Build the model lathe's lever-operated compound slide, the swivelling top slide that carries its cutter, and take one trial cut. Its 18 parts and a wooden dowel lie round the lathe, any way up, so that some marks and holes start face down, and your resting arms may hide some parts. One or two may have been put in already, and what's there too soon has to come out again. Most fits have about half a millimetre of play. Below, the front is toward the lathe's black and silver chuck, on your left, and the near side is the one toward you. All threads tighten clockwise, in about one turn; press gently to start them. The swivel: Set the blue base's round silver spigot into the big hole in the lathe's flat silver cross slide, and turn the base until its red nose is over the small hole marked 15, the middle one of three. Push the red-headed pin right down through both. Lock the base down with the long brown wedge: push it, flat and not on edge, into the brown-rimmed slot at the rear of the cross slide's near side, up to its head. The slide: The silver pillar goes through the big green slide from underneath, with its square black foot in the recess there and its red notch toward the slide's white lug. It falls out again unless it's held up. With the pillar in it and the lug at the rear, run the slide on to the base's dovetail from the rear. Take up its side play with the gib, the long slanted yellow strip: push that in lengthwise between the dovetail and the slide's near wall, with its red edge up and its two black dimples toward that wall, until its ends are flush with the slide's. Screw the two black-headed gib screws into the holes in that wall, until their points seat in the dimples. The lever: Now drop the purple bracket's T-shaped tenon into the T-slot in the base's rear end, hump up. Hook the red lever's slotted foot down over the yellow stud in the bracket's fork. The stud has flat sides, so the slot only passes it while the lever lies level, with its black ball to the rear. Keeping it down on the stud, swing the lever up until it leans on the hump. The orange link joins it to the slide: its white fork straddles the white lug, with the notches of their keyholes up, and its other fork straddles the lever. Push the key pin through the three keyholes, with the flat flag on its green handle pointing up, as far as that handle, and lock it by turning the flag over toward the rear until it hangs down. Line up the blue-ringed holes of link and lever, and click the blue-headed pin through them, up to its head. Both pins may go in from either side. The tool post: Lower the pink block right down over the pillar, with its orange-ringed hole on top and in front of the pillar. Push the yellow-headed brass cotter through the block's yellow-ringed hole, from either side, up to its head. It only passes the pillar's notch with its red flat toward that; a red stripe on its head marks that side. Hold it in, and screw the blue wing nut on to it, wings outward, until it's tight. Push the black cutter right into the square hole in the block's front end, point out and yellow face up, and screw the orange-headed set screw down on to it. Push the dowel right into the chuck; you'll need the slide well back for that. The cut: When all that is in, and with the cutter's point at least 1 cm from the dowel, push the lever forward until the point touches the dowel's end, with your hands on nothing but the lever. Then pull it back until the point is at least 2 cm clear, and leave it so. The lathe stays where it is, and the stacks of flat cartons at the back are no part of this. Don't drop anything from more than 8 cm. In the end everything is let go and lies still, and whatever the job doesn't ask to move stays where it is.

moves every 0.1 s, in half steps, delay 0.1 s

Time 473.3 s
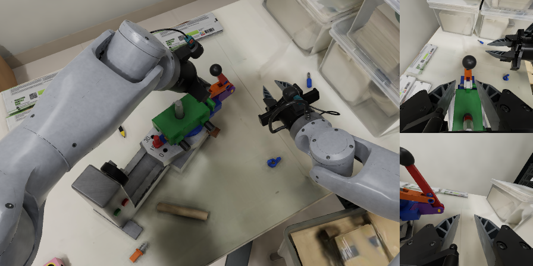C563 R538670373469532590591481538029e615628266 L498659363543581540568500427040e438592268

R556528522483528507500 L516514503499502502500
R540518518489520507500 L515510501e514494507
R540514520491520507500 L517510500
R555526525484528509500 L513510505
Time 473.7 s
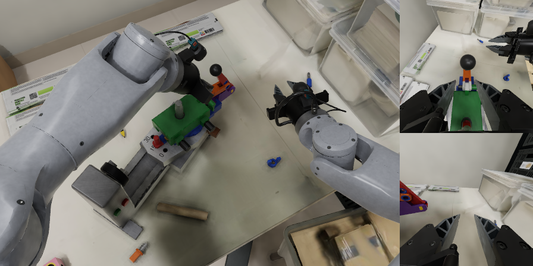C563 R547674376482539590596487525029e613631264 L499661363543581540568500427040e439593269

R541516521489520507500 L514508503
R539514522490520505500 L515510501
R555526525483526507500 L514514503
R539514522489520507500 L515512501
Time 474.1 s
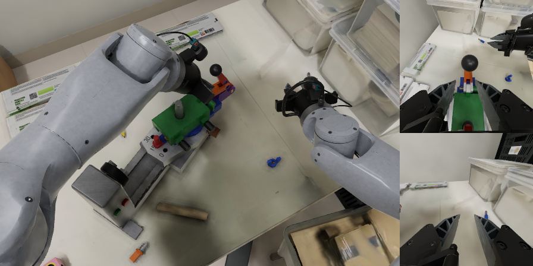C563 R557680380495548588599493510029e610635264 L500662364543581540568500427040e441593270

R537512521492520506500 L515510499499502502500
R540522520487522506500 L515510501
R539518522489520507500 L515510501
R527516520494514506500 L513508500
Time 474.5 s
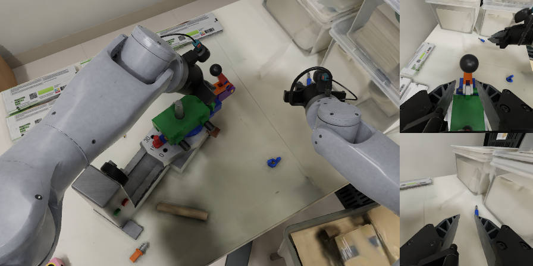C563 R565684384505555583600497495029e606638266 L501664365542581540568501427040e443594270

R519518517494510504500 L513504498
R514518513495508502500 L511502498
R511514510497506501500 L510500497
R508514507497504501500 L510500497
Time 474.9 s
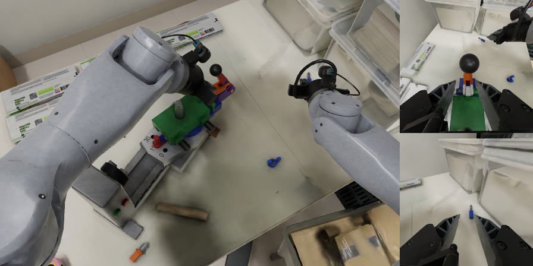C563 R570686387510558581599499488029e603640268 L501665365542581540568501427040e443594270

R506512506497504501500 L509500499
R504510506 L509502499
R502510505497502503500 L509502499
R502510505 L509500499
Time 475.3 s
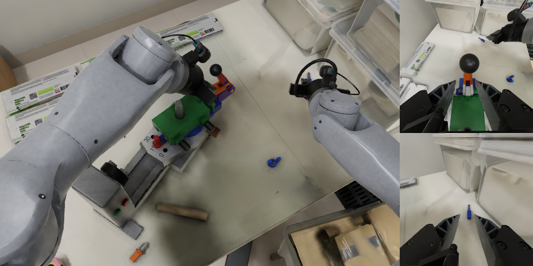C563 R571688389512559580599500486029e602641269 L501665365542581540568500427040e443594270

R502508505497502501500 L509500499
R503508503e489510500 L511500498
R500506500e490508499 L511502498
L511502498
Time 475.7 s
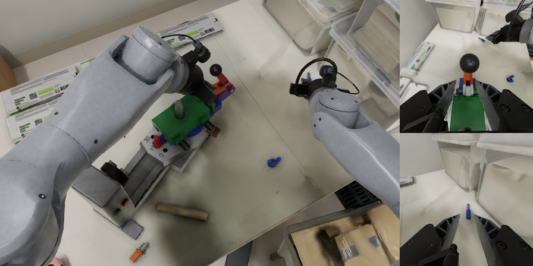C563 R572690389512560579599500485029e601642270 L501665365542581540568500427040e443594270

L509500499
L509500499
L511500498
L511500498
L511500498
L509500499
L509500499
L507502498
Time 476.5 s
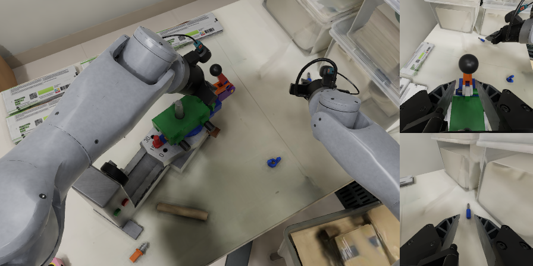C563 R572690389512560579599500485029e601642269 L501665365542581540568500427040e443594271

L507502498
L507500498
L507500498
L506500500
L504500499
L504500499
L504500499
L504502499
L507502498
R505514510 L512508502499504502494
R510530518500496500500 L518516504499506502494
R507524511 L516514503
R506520508 L512510502
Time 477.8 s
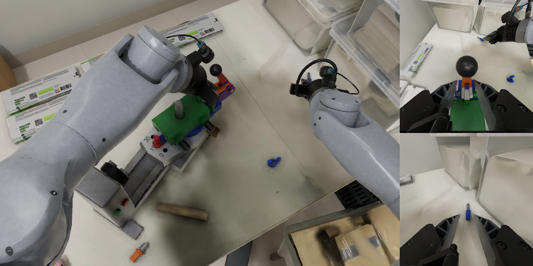C563 R573694391511560579599501486029e600642271 L503666366542582539566501425035e446595271

R502520513 L510508501
R502524513 L510508501
R500520511500498500500 L508508501
R499516508 L508506501
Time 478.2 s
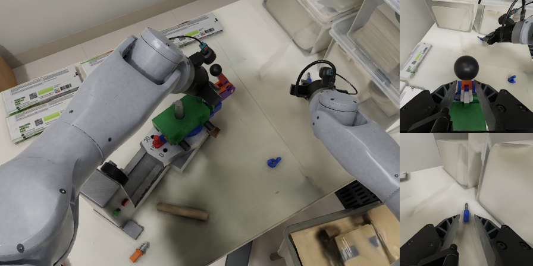C563 R574697394511560579599500486029e599642273 L503668366542582539566501425035e447596272

R499510504 L509504499
R499508504 L508506501
R499508504 L510508501
R499510504 L510510501
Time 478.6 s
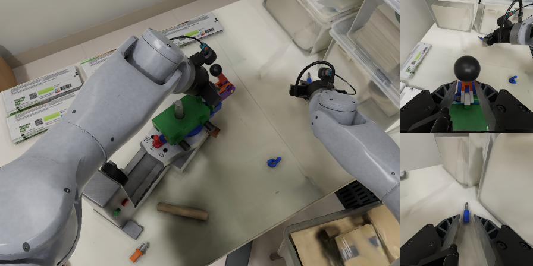C563 R574699395510560579599500487029e598642274 L504669367542582539566501425035e448596272

R497510503 L510510501
R497506501 L510508501
L510508501
R497500501500498500470 L509504499500502500466
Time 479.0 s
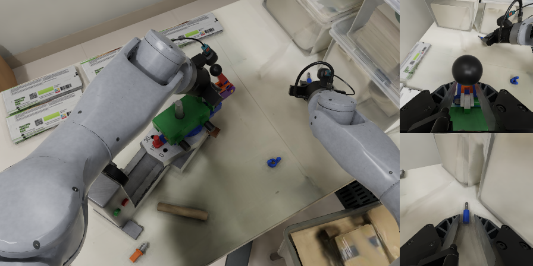C563 R574701396510560579599500487029e597643274 L504670368542582539566501425035e450597273

R498502499500498500470 L507504498500500500466
R500502500500500500484 L506502500500500500479
R500502500500500500488 L505502498500502500479
R499502497500500500488 L505502498500502500479
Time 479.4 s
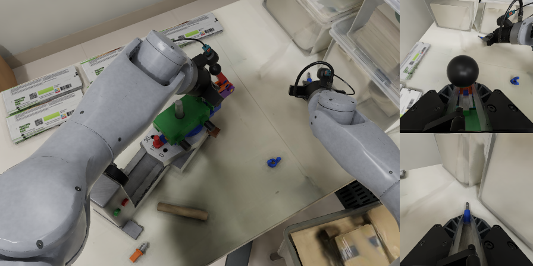C563 R574701396510560579599501487013e597643274 L505670368542582539566501425022e451597273

R499502497500500500488 L505502498
L504502499
L504502499
L504502499
L507502498
L507502498
L505502498
L505502498
L504502499
L504502499
L505502498
L505502498
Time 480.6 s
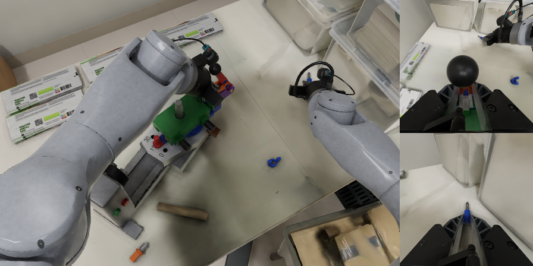C563 R574701396510560579599501487013e598642274 L505670368542582539566501425022e451597273

L505502498
L504500499
L504500499
R500480500 L503500497
R498458499 L503498497501500496490
R486440493502492501490 L501496498
R472434484504482501490 L501496498
R476452485504486499490 L501496498501500496490
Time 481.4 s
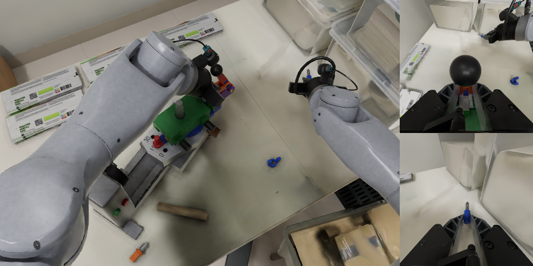C563 R571694394506561579600501492013e600641273 L505670367543581539566502425022e450597273

R469464479506484500490 L501496498
R456466470506476502490 L499496497502500494490
R456466468504476501490 L499496497
R456468468504476499490 L499494497
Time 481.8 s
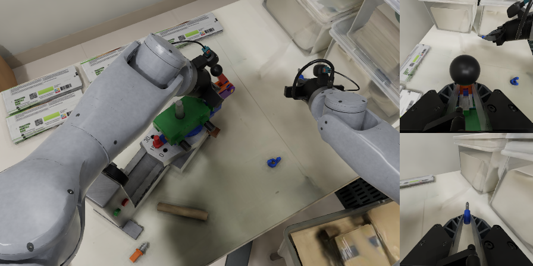C563 R563687388494559581600502506013e606637269 L505670367544580540566502424022e448598272

R449468465506474500490 L499494497501500496490
R454470467506476500490 L498494499
R452472466506476502490 L498496499
R449472465506474502490e515486486 L498496499
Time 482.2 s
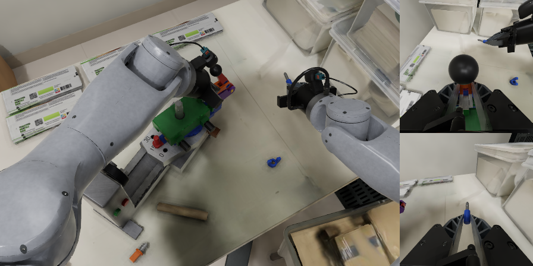C563 R552682380479556580597502524013e611633266 L505670367545579541565502424022e447598272

R452474468504476499490e512488489 L498496499
R452474468504478501490 L498496499
R447470464506474502490
R450472468506476502490
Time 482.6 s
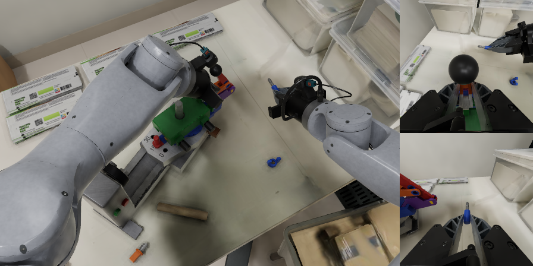C563 R541677373464554576591503541013e614630264 L505670367545579541565502424022e447598272

R450474468506476500490
R447474469506476500490
R451478470504478501490
R468482482504486501490
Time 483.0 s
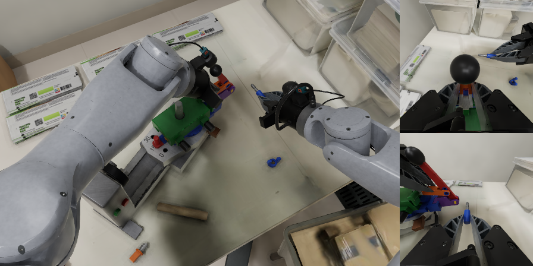C563 R531673366451551571583502556013e616626265 L505669367546579541565501424022e447598272

R473486493504490501490
R470488496502490501490
R471484498502490501490
R478484503504492501490
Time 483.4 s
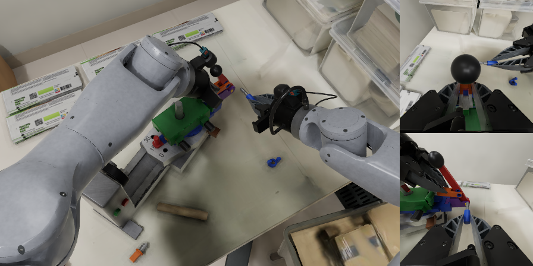C563 R525672363446551567578502562013e617625267 L505669367546579541565501424022e447598272

R482486502504494501490
R484488503
R487488502503496499490
R489490502
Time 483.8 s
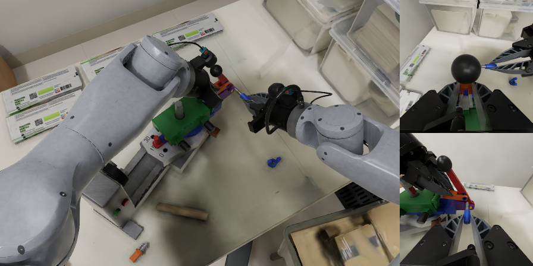C563 R522670362443550565576501565013e616625269 L505669367546579541565501424022e447598272

R489488502504496501490
R487488502
R490490503
R494492504
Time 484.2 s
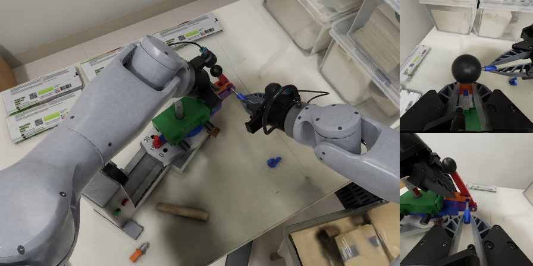C563 R520670362442550564575501567013e616625269 L505669367546579541565501424022e447598272

R496492505
R499494504
R499494504
R499494504
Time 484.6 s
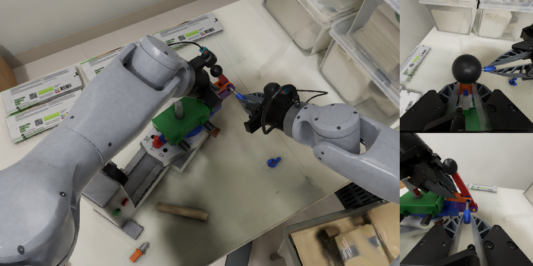C563 R519669362442549564575501567013e616626270 L505669367546579541565501424022e447598272

R499494504
R499494504
R499494504
R499494504
R499496502
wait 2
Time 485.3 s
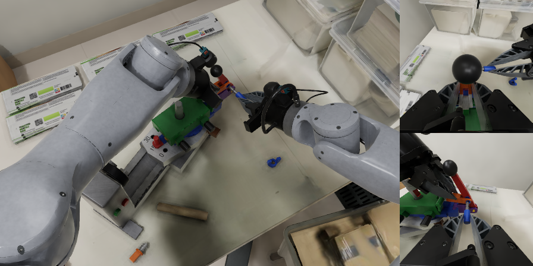C563 R519669362442549565575501567013e615626270 L505669367546579541565501424022e447598272

R501502504
R500506506
R500506506
R496502505
R495500507
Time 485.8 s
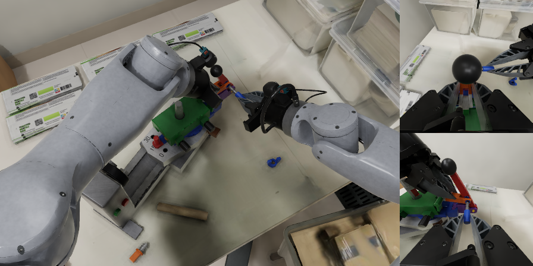C563 R519670363442549565575501567013e615626270 L505669367546579541565501424022e447598271

R495500509
R494500511
R495500507
R499498504
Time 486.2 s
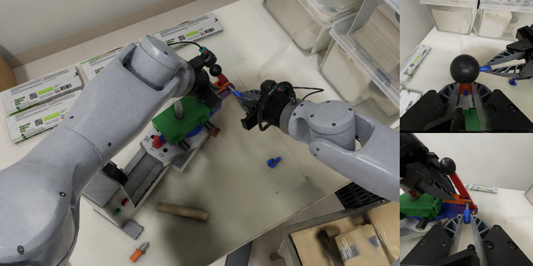C563 R518670364442549565575501567013e614627271 L505669367546579541566501425022e447598271

hold
hold
R497496503
R496496505
R497496503 L500500500500500500514
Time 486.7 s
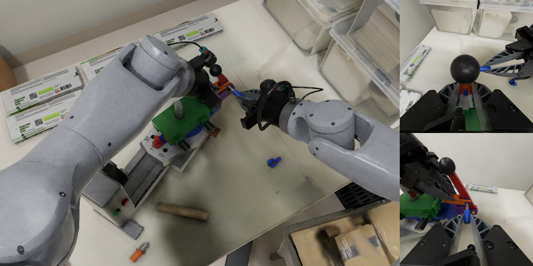C563 R518670365442549565575500567013e614628272 L505669367546579541566501424022e447598271

R497496501 L500500500501500498506
hold
L498506499
L501506498
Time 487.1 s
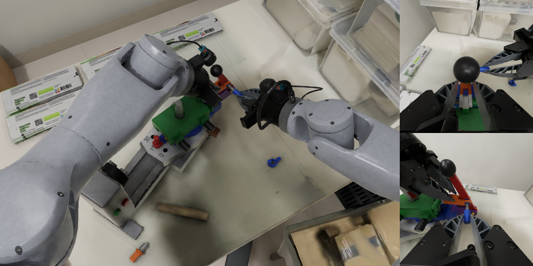C563 R518670365442549565575500566013e613628272 L505668367547578541566501424028e446598271

L501506498
L499506497
R498496499 L498508499
R498492499 L499508502
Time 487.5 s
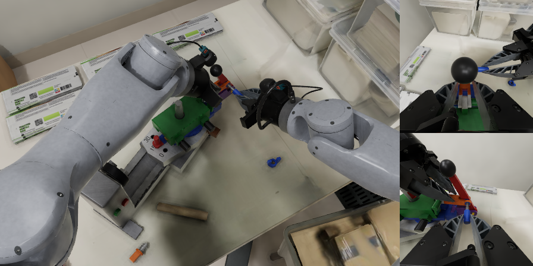C563 R518670365442549565575500566013e613628272 L505668367547578541565500424028e446598271

R498488499 L500510500
R499488497 L504510499
R498494499 L507508498
L507508498
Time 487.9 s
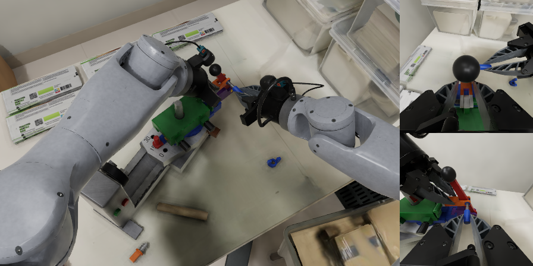C563 R517667366442548565575500566013e613628272 L504669367547578541566500425028e446598271

R497504501 L508508496
R497504501 L508508496
R498504499 L508506496
R499506497 L508506496
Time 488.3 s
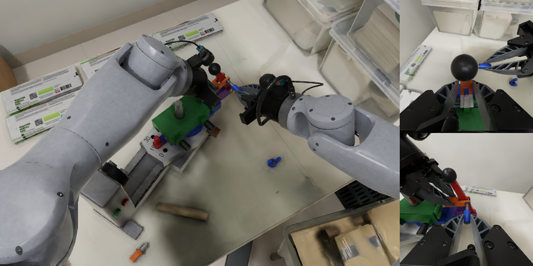C563 R517667366442548565575500566013e613628272 L504669367547578541566500425028e446598271

R499506497 L507508498
R499506497 L504508499
R499506496 L507506498
R499506496 L510506497
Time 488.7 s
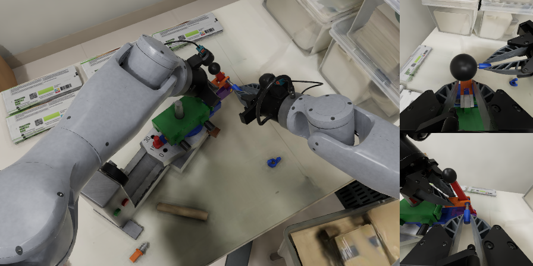C563 R517666366442548566575500566013e613628273 L504669368546578541566500425028e446598271

R499506496 L508508496
R499506496 L508508496
R499506496 L508506496
R501506498 L508506496
R501506498 L507508498
R499504497 L505508498
L507506498
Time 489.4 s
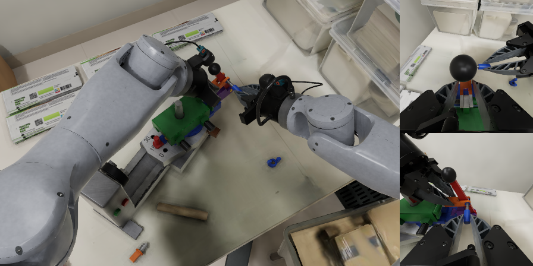C563 R517667366442549565575500566013e613628273 L504669367547578541566500425028e446598271

L508506496
L507508498
L507508498
L507506498
L510506497
L510508497
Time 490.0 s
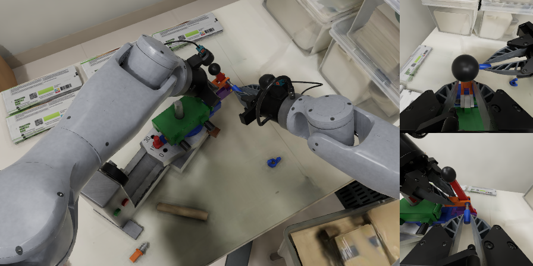C563 R517667366442549565575500566013e613628273 L504669368546578541566500425028e446598271

L510508497
L510506497
R501502498 L510506497
R499504497 L510506497
R499504497 L510506497
L510508497
R498500499 L508506496
R497500501 L503504497
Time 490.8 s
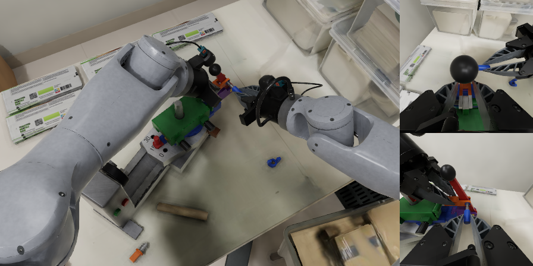C563 R517668366442549565575500566013e613628272 L505669367547578541566500425028e447598271

hold
R495498502
R496498501
R497496501
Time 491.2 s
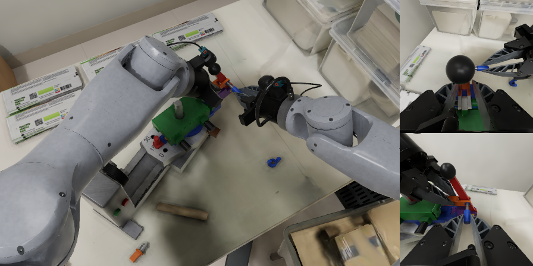C563 R517668366442549565575500566013e613628273 L505669367547578541566500425028e447598271

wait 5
R498496499
R498496499
R498496499
R498496499
R498496499
R497496501
R497496501 L499500502500500500473
R498496499 L499500502500500500473
R498496499 L503500499498500499479
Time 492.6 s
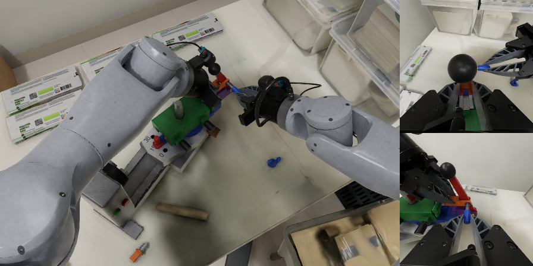C563 R517668366442549565575500566013e613628273 L505669368546578542566501425022e447598271

R498496499 L503500499498500499479
R496496499 L503500497497500501479
R496496499 L501500496
R496496499
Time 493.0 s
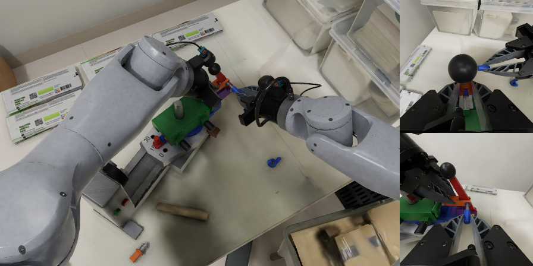C563 R517669366442549565575500566013e613628273 L505669368546578541566501425022e447598271

R496496499 L499500496
R496496499 L499500496
R494496498 L499500496
R494496498 L499500496
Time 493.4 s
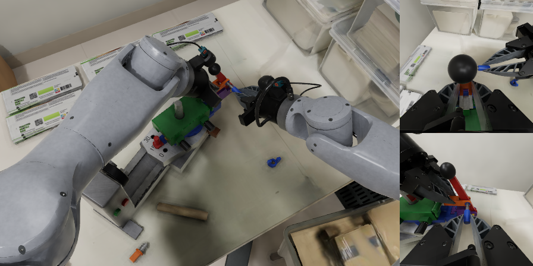C563 R517669366442549565575500566013e613628273 L505669368546579542566501425022e447598271

R494496500 L499500496
R494496500 L499500496
R494496500 L500500494
R494496500 L500500494
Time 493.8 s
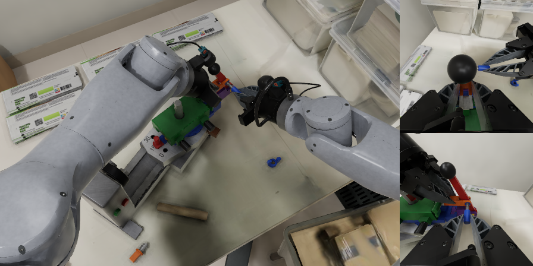C563 R517669366443550565575500566013e613628273 L505669368546579542566502425022e447598271

R494496498 L500500494
R494496498 L500500494
R496496499 L500500494
R496496499 L500500494
R494496498 L500500494
R494496498 L500500494
R496496499 L500500494
R496496499 L500500494
R494496498 L500500494
R494496498 L500500494
R496496499 L500500494
R496496499 L500500494
R496496499 L499500496
R497496497 L499502496
R497496497 L498502495
R499496496 L497502497
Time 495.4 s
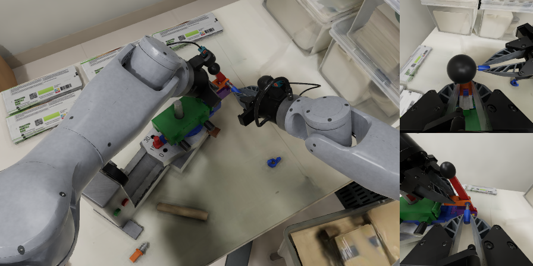C563 R517669366443549565575500566013e613628273 L505669368546579542566502425022e447598271

R499496497 L497502497
R497496497 L494502498
R497496497 L494502498
R496496499 L496502499
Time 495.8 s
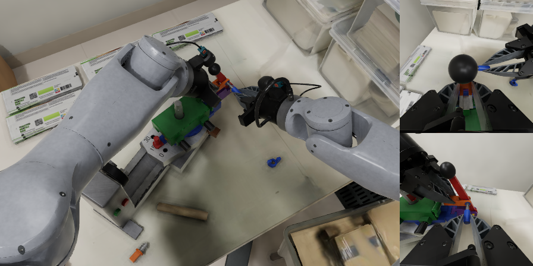C563 R517669366442549565575500566013e613628272 L505669367547578541566501425022e447598271

R496496499 L496502499
R496496499 L494504498
R497496497 L494504498
R497496497 L494502498
R498496499 L496502499
R496496499 L496502499
R496496499 L494504498
R496496499 L494504498
R497496497 L494502498
R497496497 L496502499
R496496499 L496502499
R496496499 L494504498
R496496499 L492504499
R497496497 L492504499
R497496497 L490504499
R496496499 L490506499
R496496499 L488506498
R497496497 L488506498
R497496497 L488506498
R496496499 L488506498
R496496499 L488506498
R496496499 L488506498
R497496497 L488506498
R497496497 L488506498
R496496499 L488506498
R496496499 L488506498
R496496499 L488506498
R497496497 L488506498
R497496497 L488506498
R496496499 L488506498
R496496499 L492504499
R499496497 L494502500
R501496498 L498502499
R500494500 L500502500
R500494500 L498500499499498502514
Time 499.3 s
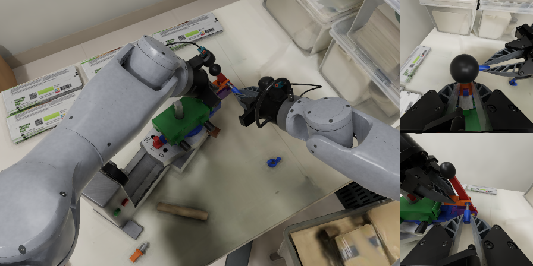C563 R517669366442549565575500566013e613628272 L505669367547578541565500424022e447598271

R498494499 L497500501500500500513
R498494499 L497500501500500500511
R497494501 L494498504
R497494501 L497496503
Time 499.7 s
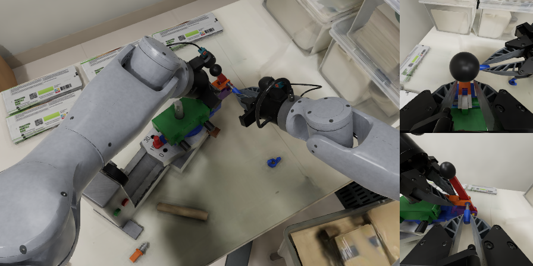C563 R517669365442550565575500566013e613628272 L505670367547579540565500424033e447598271

R498494499 L496496505
R498494499 L494496506
R497494501 L495486507500498500510
R497494501 L498476506501498498510
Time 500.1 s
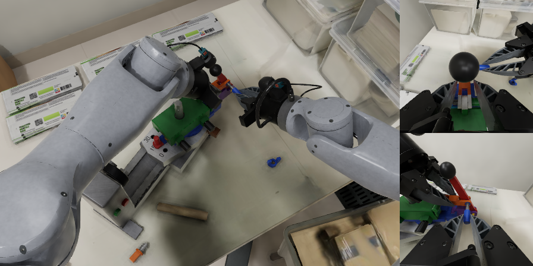C563 R517669365442550565575500566013e613628272 L505670367546579540565500424036e447598271

R498494499 L499460508503498497506
R498494499 L497452508
R497494501 L490450511
R497494501 L492454510505496498500
